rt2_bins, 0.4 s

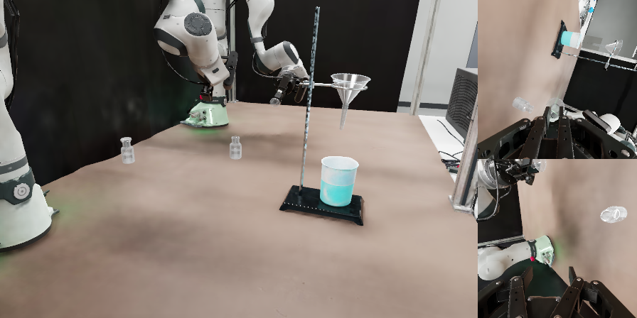R 190 121 253, -29 75 -60, 5 -61 -79, 66. L 386 293 204, 2 -96 -28, 33 -26 91, 19. Camera 712 -914 430, -35 87 -36, 93 37 0

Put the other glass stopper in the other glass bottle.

0 195 135 156 162 88 114 64 118 107 156 67 128 128 254
